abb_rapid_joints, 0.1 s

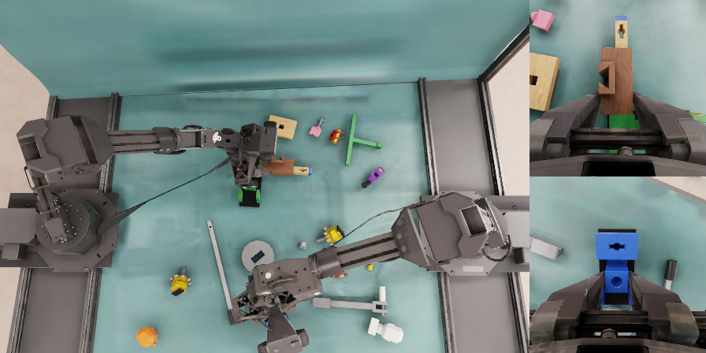R joints 15 32 -13 16 73 -99, -181 -10 81, -24 -9 -97, -32 95 -1, 28. L joints 27 21 21 -54 22 77, 165 0 37, -5 -61 -79, -100 7 1, 38. Camera -159 -6 1039, 28 2 -96, 1 -100 -1
T_ROB_R: MoveAbsJ [15.4,32.3,-13.1,16.3,72.6,-98.6], vmax, fine, tool0;
T_ROB_R: g_MoveTo 27.8;
T_ROB_L: MoveAbsJ [26.6,21.0,21.3,-53.6,22.5,76.7], vmax, fine, tool0;
T_ROB_L: g_MoveTo 37.7;

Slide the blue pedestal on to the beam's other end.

T_ROB_R: MoveAbsJ [15.4,32.2,-13.1,16.3,72.5,-98.5], vmax, fine, tool0;
T_ROB_R: g_MoveTo 7.0;
T_ROB_L: MoveAbsJ [26.1,19.2,24.1,-55.0,20.7,76.8], vmax, fine, tool0;
T_ROB_L: g_MoveTo 15.9;
